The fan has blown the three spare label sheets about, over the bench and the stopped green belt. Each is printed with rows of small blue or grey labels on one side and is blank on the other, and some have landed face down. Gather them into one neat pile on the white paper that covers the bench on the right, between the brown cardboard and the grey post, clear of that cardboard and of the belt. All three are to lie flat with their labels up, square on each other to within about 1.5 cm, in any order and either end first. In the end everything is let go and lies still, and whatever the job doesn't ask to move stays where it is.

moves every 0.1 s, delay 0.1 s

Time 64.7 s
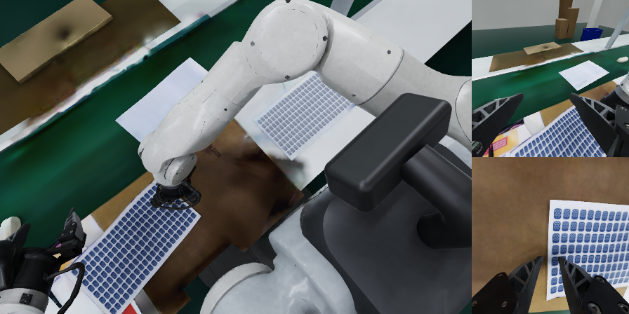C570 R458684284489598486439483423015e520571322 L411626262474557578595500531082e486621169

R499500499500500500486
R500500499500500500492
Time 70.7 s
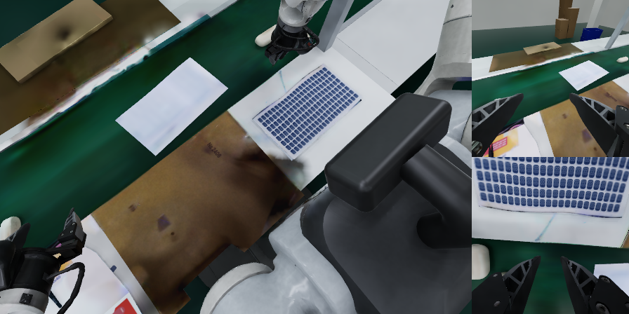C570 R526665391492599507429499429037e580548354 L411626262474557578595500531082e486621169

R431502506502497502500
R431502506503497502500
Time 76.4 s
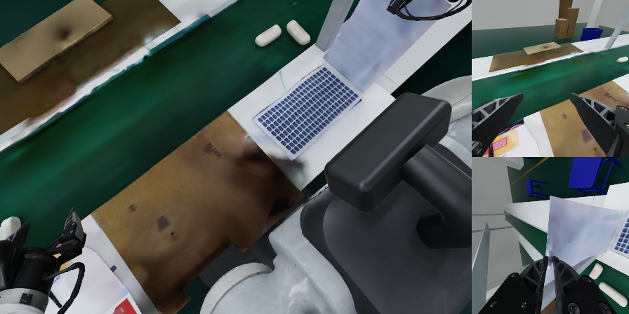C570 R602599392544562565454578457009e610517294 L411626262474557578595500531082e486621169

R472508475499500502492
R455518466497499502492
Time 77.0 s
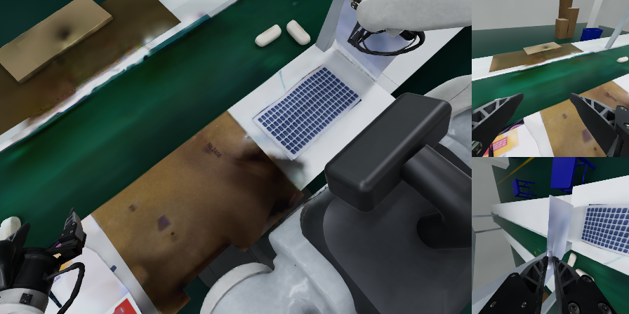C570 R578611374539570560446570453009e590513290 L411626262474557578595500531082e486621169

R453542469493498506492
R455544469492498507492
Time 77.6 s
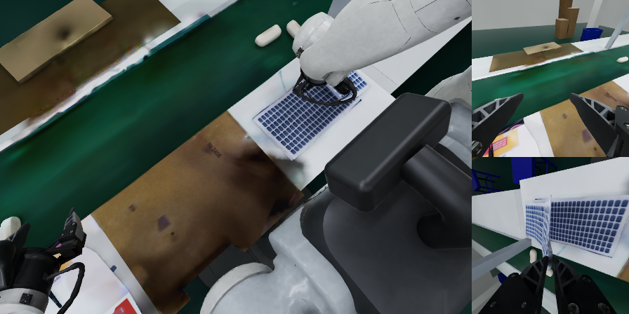C570 R548641353518589542433543439009e570515305 L411626262474557578595500531082e486621169

R469554465484500515492
R474556466485500514492
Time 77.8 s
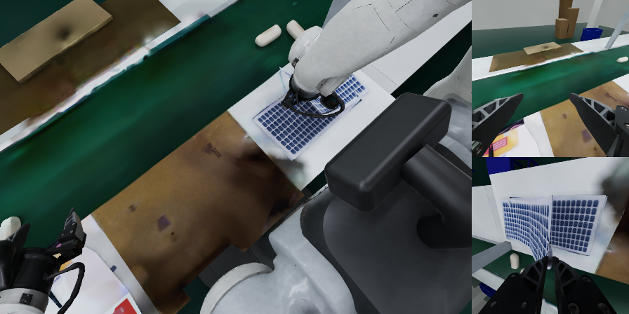C570 R541652346507594532429527435009e565519314 L411626262474557578595500531082e486621169

R477558467485499514492
R484554473488500510492
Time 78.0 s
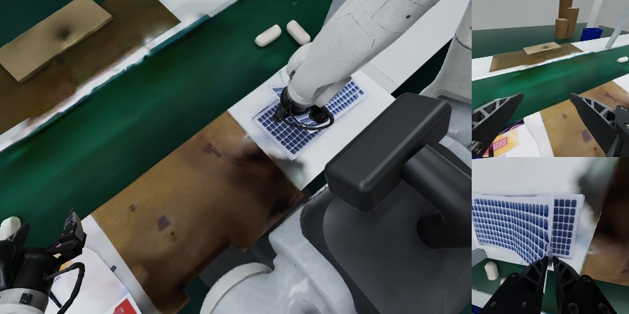C570 R535663340495597522427512432009e560525324 L411626262474557578595500531082e486621169

R490550478490501507492
R493538484494500504492
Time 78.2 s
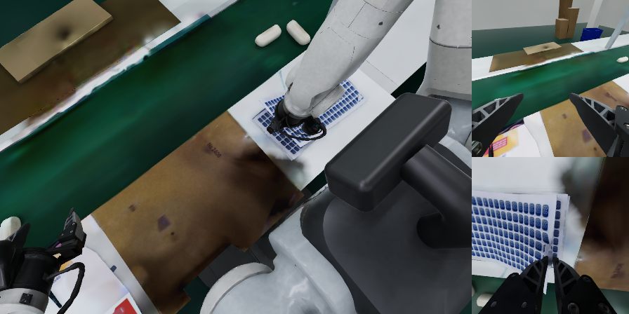C570 R533671336491598517427505432009e555531330 L411626262474557578595500531082e486621169

R497528489497500501492
R496516493
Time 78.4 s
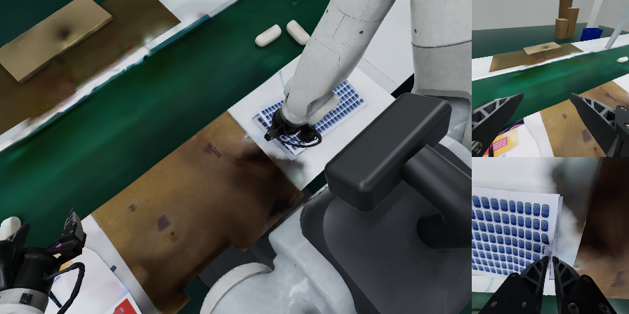C570 R532678334488598514426501433009e551537335 L411626262474557578595500531082e486621169

R497510495
R498504498
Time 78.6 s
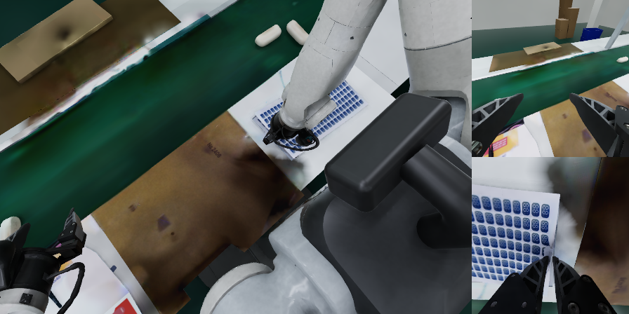C570 R531681333488598513426500432009e549541337 L411626262474557578595500531082e486621169

R499501498
hold
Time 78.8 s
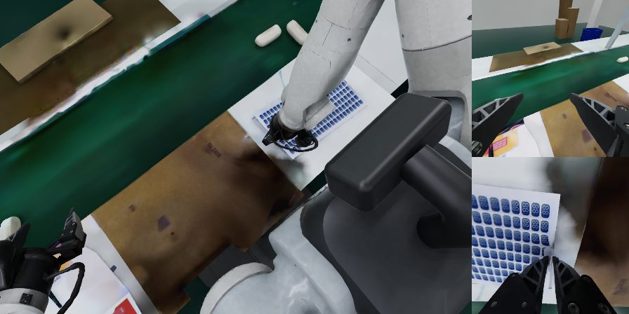C570 R531681332488598513426500432009e548541337 L411626262474557578595500531082e486621169

hold
hold
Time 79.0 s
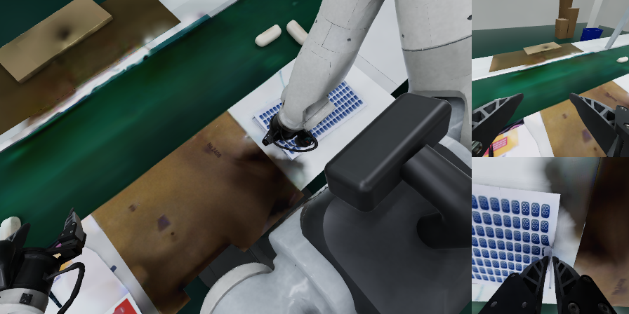C570 R530681332488598513427500432009e548541337 L411626262474557578595500531082e486621169

hold
R500500500500498500492
R500500500500496500492
R501500501500495500492
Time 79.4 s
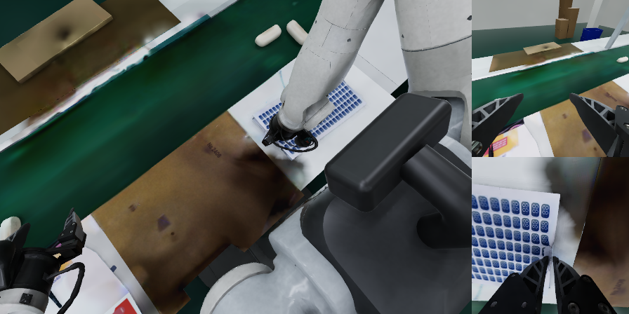C570 R530681332488598513428500430009e548541337 L411626262474557578595500531082e486621169

R501500501500495500492
hold
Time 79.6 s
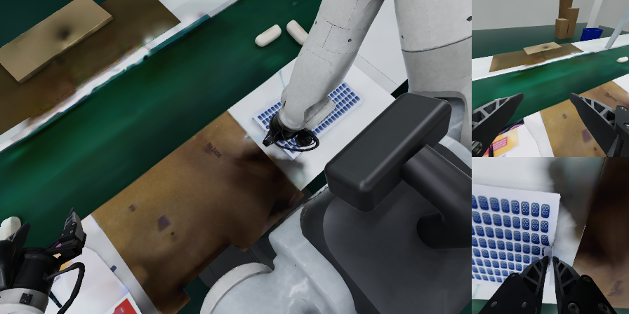C570 R530681332487598512431500428009e548541336 L411626262474557578595500531082e486621169

hold
hold
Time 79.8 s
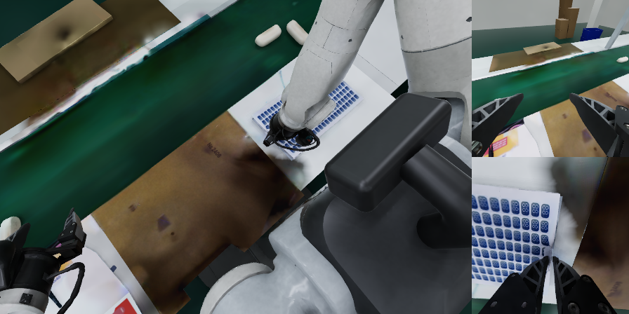C570 R530681332487598512431500427009e548541336 L411626262474557578595500531082e486621169

hold
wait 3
R500500500500500500529
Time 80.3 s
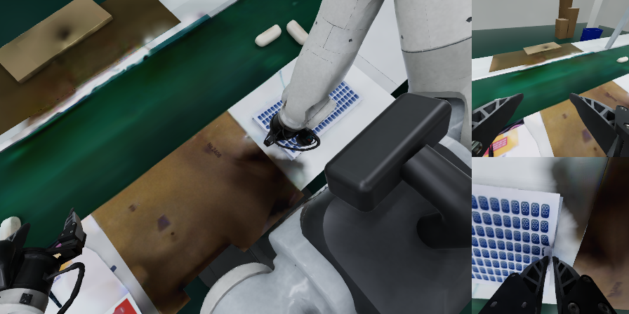C570 R530681332487598512431500427009e548541336 L411626262474557578595500531082e486621169

R500499500500500500529
R499493500500500500521
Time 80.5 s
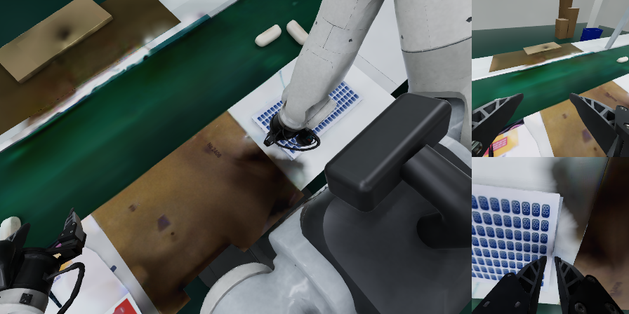C570 R530681332487598512431500427025e548540336 L411626262474557578595500531082e486621169

R498486500
R490473500
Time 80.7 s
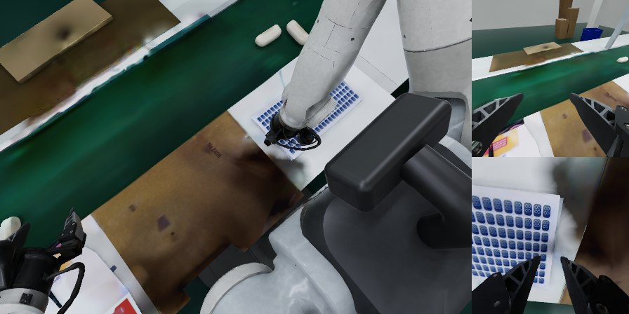C570 R531679332487598512432500427037e549539335 L411626262474557578595500531082e486621169

R484463500
R471453501
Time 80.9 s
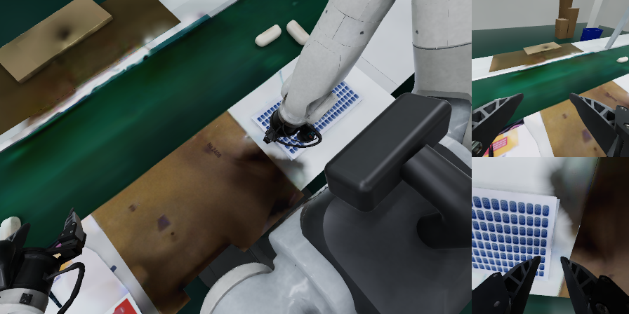C570 R528672332488599512431500427037e554532331 L411626262474557578595500531082e486621169

R463448501
R460452502
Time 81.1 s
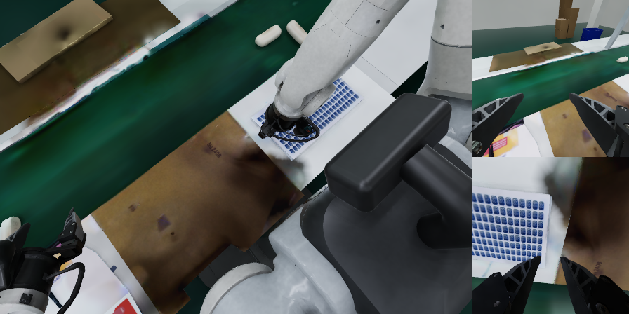C570 R522662332489599511431501428037e560526326 L411626262474557578595500531082e486621169

R463459501
R474472501
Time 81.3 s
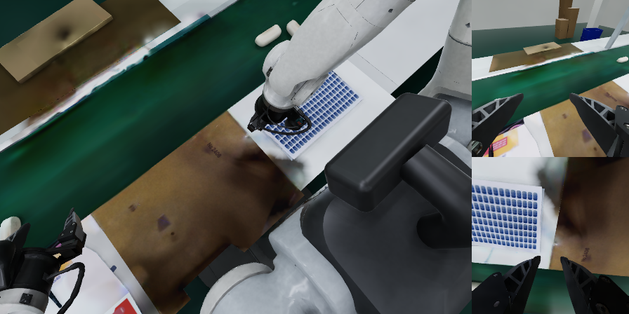C570 R517655332489599512431500427037e563523323 L411626262474557578595500531082e486621169

R481481501
R491491500
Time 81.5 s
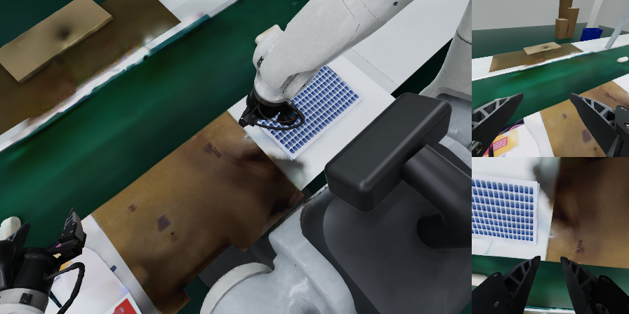C570 R512650332488599512431500427037e564521321 L411626262474557578595500531082e486621169

R495496500
hold
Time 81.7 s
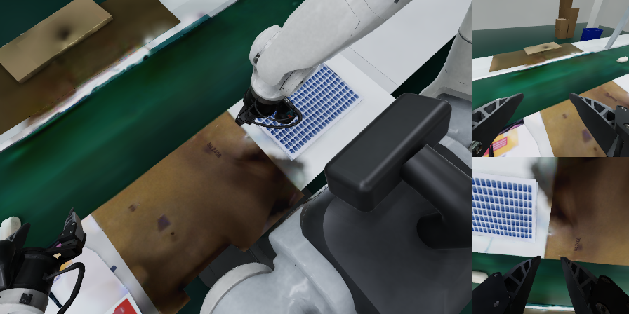C570 R511649332487598512431500427037e565521320 L411626262474557578595500531082e486621169

hold
hold
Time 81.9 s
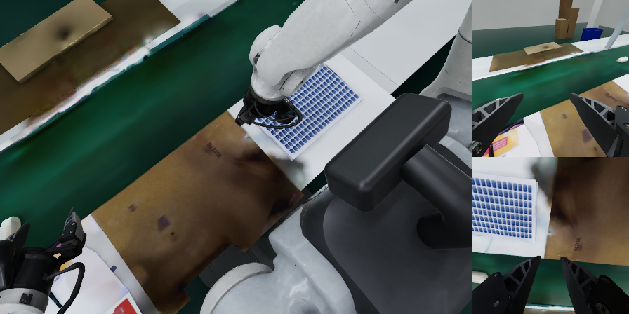C570 R511649332487598512431500427037e565521320 L411626262474557578595500531082e486621169

hold
hold
